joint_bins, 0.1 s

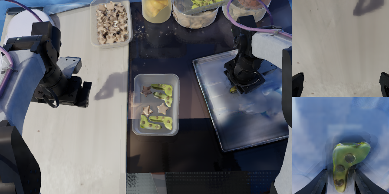R joints -1 118 73 -45 0 67, 360 -257 16, 0 0 -100, -93 -37 0, 30. L joints -5 108 86 -69 0 11, 346 218 134, -1 0 -100, -29 -96 0, 89. Camera -1 8 860, 41 1 -91, -14 -99 -8

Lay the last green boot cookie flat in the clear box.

128 128 128 128 128 128 82 128 128 128 128 128 128 255
